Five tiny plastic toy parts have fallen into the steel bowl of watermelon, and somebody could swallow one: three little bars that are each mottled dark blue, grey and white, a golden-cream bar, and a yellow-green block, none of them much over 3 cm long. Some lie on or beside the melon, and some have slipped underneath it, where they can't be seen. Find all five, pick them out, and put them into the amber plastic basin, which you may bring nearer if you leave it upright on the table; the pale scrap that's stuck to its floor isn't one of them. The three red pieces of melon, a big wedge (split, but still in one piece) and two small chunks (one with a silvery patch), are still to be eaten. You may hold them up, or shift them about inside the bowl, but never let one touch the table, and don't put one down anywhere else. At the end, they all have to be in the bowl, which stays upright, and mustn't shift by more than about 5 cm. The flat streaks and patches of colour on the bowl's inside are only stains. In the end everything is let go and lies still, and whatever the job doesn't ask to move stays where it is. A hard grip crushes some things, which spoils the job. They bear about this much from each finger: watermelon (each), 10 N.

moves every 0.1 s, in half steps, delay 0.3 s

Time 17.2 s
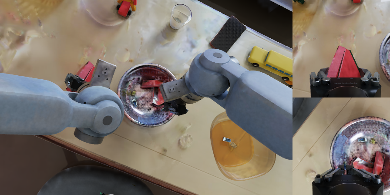C575 R557694276494599486473512595006e612571226 L489688296487590542594525476077e421579266

R616496429
R619496430
R623496431
R623498431e546534377
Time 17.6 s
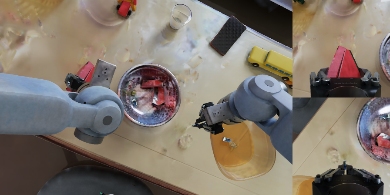C575 R583692261494599486472512595006e629571205 L489688296487590542594525476077e421579266

R616516435e538544390
R606532443
R571568464
R538596482
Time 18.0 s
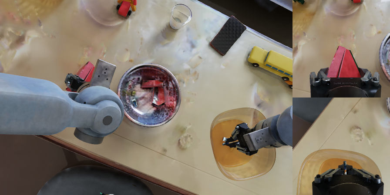C575 R606692249495599485472513595006e638574184 L489688296487590542594525476077e421579266

R514598490
R508586491e500536534
R504546499e501528516
R501514502
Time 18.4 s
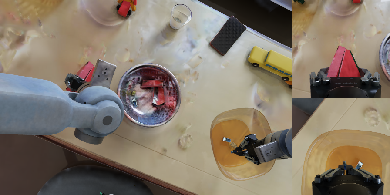C575 R621707241494599486472511595006e641581176 L489688296487590542594525476077e421579266

R501496510
R502498506
R502498506
R501498504
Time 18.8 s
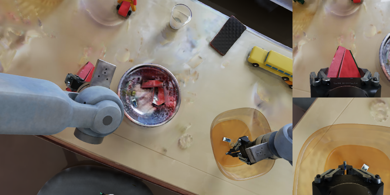C575 R621716240494599485472512595006e641585180 L489688296487590542594525476077e421579266

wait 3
R501498502500500500523
R501494502500500500523
R501470502500500500519
R499448502500500500506
R491414511
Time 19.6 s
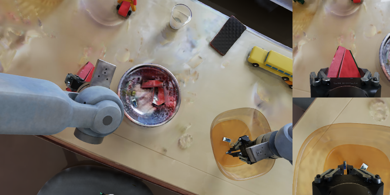C575 R622715240494599486472512595015e641585179 L489688296487590542594525476077e421579266

R484392517
R446408544502506501500
R410436561501514504500e492488542
R388468564499516504500e485494574
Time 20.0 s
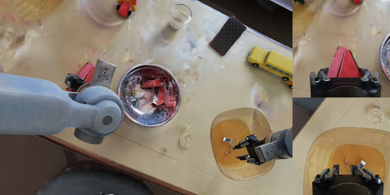C575 R622703241494599485473513595027e641582177 L489688296487590542594525476077e421579266

R382492565499518504500
R381504563499516504500
R384502567499516504500
R389502567499516504500
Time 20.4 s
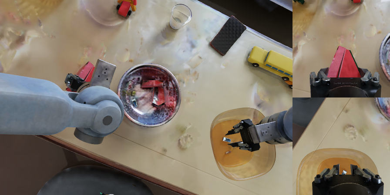C575 R604691253490599487483512598027e639580185 L489688296487590542594525476077e421579266

R387504568499518504500e462524587
R387504568499518504500e457532584
R383504569499518504500
R386502570499518504500
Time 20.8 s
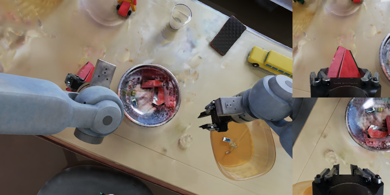C575 R580691267486598488495511599027e632580204 L489688296487590542594525476077e421579266

R386502570499518504500
R389512569499520504500
R389520567499522504500
R417552544499514502500
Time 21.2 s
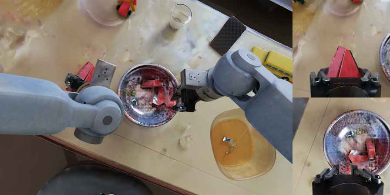C575 R556691281481598490508512599027e621585220 L489688296487590542594525476077e421579266

R441578526
R473586506e463534528
R485576498e472522519
R503544497
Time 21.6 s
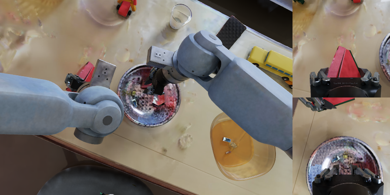C575 R537698293478597493518511598027e609592233 L489688296487590542594525476077e421579266

R502518493
R501504498
hold
hold
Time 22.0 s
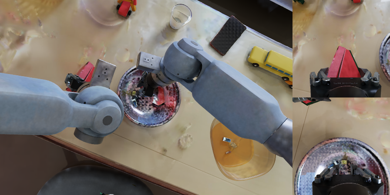C575 R534709293478597492519512597027e604597237 L489688296487590542594525476077e421579266

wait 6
R496516499
R491530499501502502500
R490534495
R491528497e484498509
R492512500e486488510
hold
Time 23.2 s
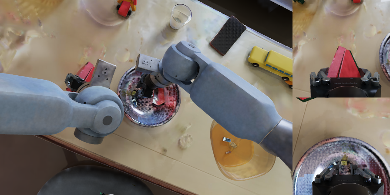C575 R533713293478597493520512597028e603599237 L489688296487590542594525476077e421579266

R504496505
R501498504
hold
hold
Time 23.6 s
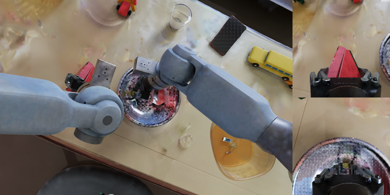C575 R532716292477597492520513597028e601599238 L489688296487590542594525476077e421579266

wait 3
R500500500500500500472
R500500500500500500472
R500502500500500500482
R500502500500500500486e488478508
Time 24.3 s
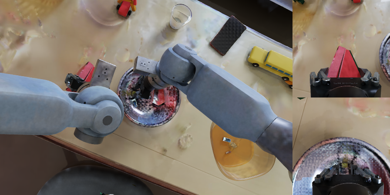C575 R532716293477597492520512597028e601599238 L489688296487590542594525476077e421579266

R502492499500500500486e490466507
R509480501499500498486
R507448502
R508424500
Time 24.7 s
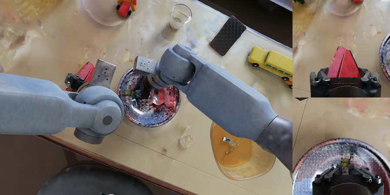C575 R532716293477597492520512597014e601597238 L489688296487590542594525476077e421579266

R528402496
R543392489e531406465
R582422473e551418449
R611458458
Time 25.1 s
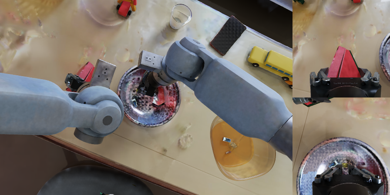C575 R535705293478597492520512597014e603588236 L489688296487590542594525476077e421579266

R629492442
R622496442
R622500442
R623500444
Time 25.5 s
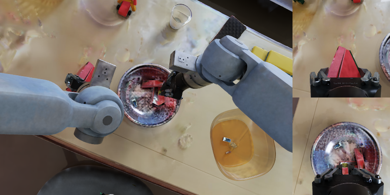C575 R550692289478597493520512597014e612576228 L489688296487590542594525476077e421579266

R621500444
R622500446
R622500446e548518412
R624500448e546526411
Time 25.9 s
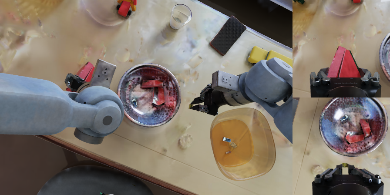C575 R579691277478597492520512597014e627574209 L489688296487590542594525476077e421579266

R621500453
R620500453
R614522457
R605542460
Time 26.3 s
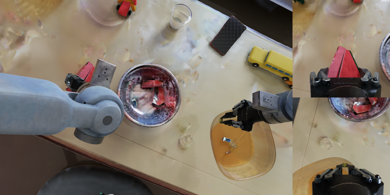C575 R603692267479597492519512597014e636576194 L489688296487590542594525476077e421579266

R564576470e510542491
R533600486e504550513
R503596495
R499582498
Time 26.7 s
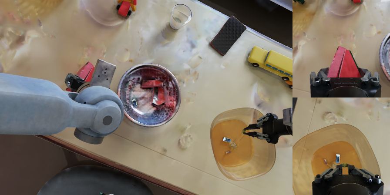C575 R628697258479597492519512597014e640580184 L489688296487590542594525476077e421579266

R494542502
R494514500
R495500504
R493500504
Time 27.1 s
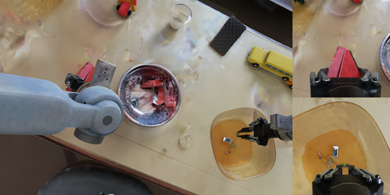C575 R630714256479597492520513597014e640588187 L489688296487590542594525476077e421579266

R493500504
R493500504
R496500501
hold
hold
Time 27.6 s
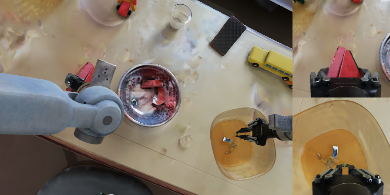C575 R630715256478597492520513597014e639588188 L489688296487590542594525476077e421579266

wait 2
R500498500500500500528
R500494500500500500528
R502470501500500500524
R504448499500500500508
R498414507
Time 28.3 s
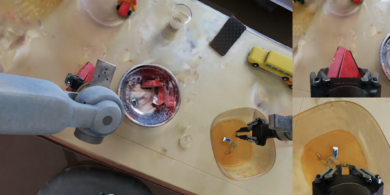C575 R630715256478597492520513597017e639588188 L489688296487590542594525476077e421579266

R488390510
R441408526505488496500e504484478
R398438535506478494500e497490505
R362472534505472496500
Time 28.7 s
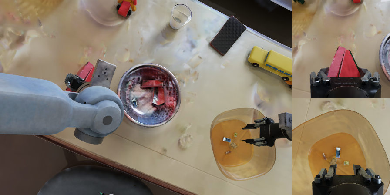C575 R630703256477597491520514597041e640584184 L489688296487590542594525476077e421579266

R362488534506472494500
R363496531506474492500
R363498531504474493500
R363500531504474493500e470512578
